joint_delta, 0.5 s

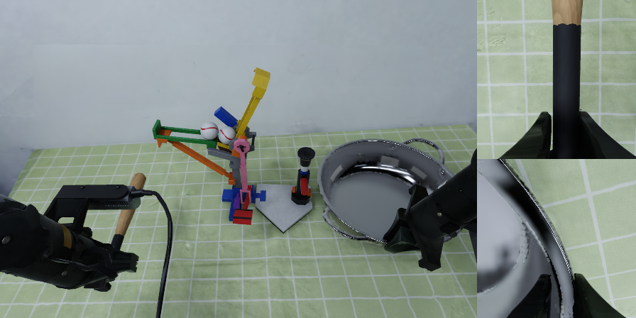R joints 0 91 -46 26 47 88, 271 -226 69, 9 32 -94, -96 28 0, 11. L joints -22 62 -41 5 57 -23, 202 232 148, 26 0 -96, -4 -100 -1, 15. Camera 13 14 547, 71 4 -70, 0 -100 -7

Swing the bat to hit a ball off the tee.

R503497505501488494526 L500500500500500500485
